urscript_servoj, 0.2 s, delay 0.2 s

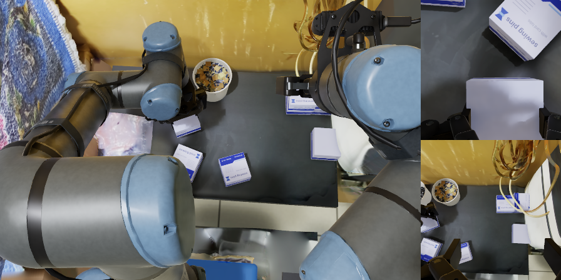R joints -41 -55 -111 -86 70 42, 371 -143 442, 46 0 -89, 4 -100 2, 88. L joints -85 -105 -120 -58 86 160, 444 121 54, -21 -9 -97, -42 91 0, 61. Camera 69 -3 1028, 32 5 -95, 8 -100 -3
servoj([-0.7208, -0.9537, -1.9297, -1.4983, 1.2221, 0.7312]) # right
rq_move(0) # right
servoj([-1.4800, -1.8316, -2.0883, -1.0065, 1.4973, 2.7976]) # left
rq_move(76) # left

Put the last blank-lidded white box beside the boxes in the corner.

servoj([-1.5503, -1.8449, -2.0754, -0.9666, 1.4838, 2.5903]) # left
rq_move(193) # left
